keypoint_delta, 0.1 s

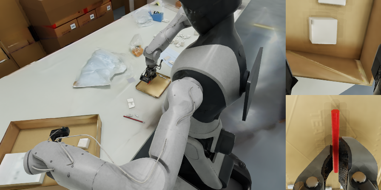R 58 842 916, 0 100 0, -83 0 56, 5. L -309 707 267, -10 93 36, 96 0 27, 79. Camera 874, 0 74 67, 100 0 0

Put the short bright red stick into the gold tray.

R501507502496500502504500496 L500500500504500501496500499
